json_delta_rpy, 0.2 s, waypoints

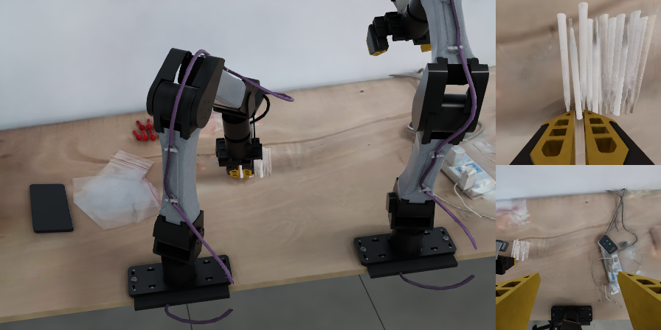R 273 -271 307, 47 0 -88, 0 -100 0, 93. L 271 64 14, 14 -8 -99, -17 -98 6, 6. Camera -795 229 972, 75 -13 -65, -17 -99 0

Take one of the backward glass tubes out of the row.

{"right": {"position": {"x": -0.1, "y": 0.0, "z": 0.0}}, "left": {"position": {"x": -5.7, "y": 2.7, "z": 38.4}, "rotation": {"roll": 0.4, "pitch": 0.2, "yaw": -0.3}, "grip": 0.02}}
